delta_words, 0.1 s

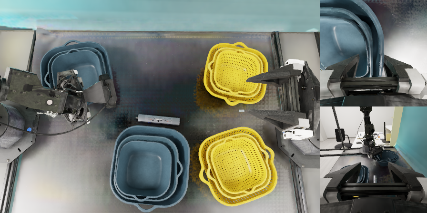R 198 410 151, -100 4 9, 9 0 100, 61. L -225 656 227, -8 93 36, 22 37 -90, 50. Camera 716, 3 96 29, 100 -3 0

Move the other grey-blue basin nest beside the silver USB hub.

R tipaway 0 L right 0 tipaway 0 close 4
